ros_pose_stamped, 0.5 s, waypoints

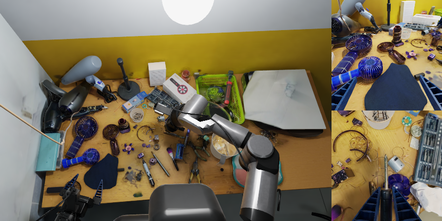R 502 -24 70, 23 31 -92, 91 -41 9, 19. L 238 318 105, 93 -24 -28, -25 -97 0, 101. Camera 73 17 1111, 43 -2 -90, -3 -100 1
right_pose: {position: {x: 0.5023, y: -0.0237, z: 0.0698}, orientation: {x: -0.820, y: -0.537, z: -0.186, w: 0.066}}
right_gripper: {position: 0.0189}
left_pose: {position: {x: 0.2385, y: 0.3182, z: 0.1046}, orientation: {x: 0.795, y: -0.101, z: 0.593, w: 0.077}}
left_gripper: {position: 0.1010}

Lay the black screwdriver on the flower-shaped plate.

right_pose: {position: {x: 0.4701, y: -0.1543, z: 0.1917}, orientation: {x: -0.840, y: -0.500, z: -0.200, w: 0.065}}
right_gripper: {position: 0.0000}
